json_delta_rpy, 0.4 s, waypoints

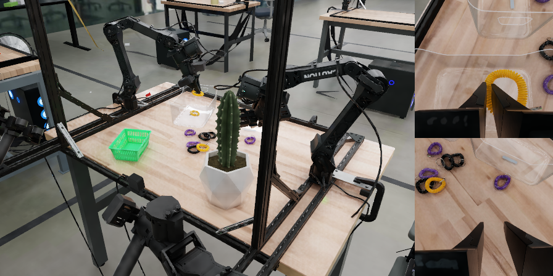R -22 -220 155, 35 45 -82, 80 -60 1, 23. L 158 176 133, 19 -45 -87, -92 -38 -1, 4. Camera -941 -711 695, 69 53 -50, 61 -80 0

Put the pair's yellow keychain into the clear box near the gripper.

{"right": {"position": {"x": 0.2, "y": -0.3, "z": -0.4}, "rotation": {"roll": 0.0, "pitch": 0.0, "yaw": -0.2}, "grip": 0.30}, "left": {"position": {"x": 6.1, "y": -8.0, "z": -60.0}, "rotation": {"roll": 0.0, "pitch": -0.3, "yaw": -0.3}, "grip": 0.00}}
